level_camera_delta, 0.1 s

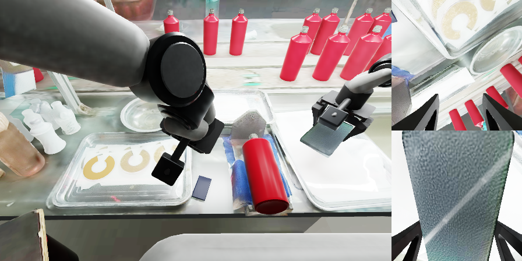R 369 376 381, -1 100 -1, -64 1 76, 77. L -23 303 305, -18 77 61, -86 -43 29, 45. Base. Camera 467, -1 70 71, 100 1 0

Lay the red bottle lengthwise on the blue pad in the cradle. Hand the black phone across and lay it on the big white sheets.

R512507497500500499459 L499502499497497498501 B500500500
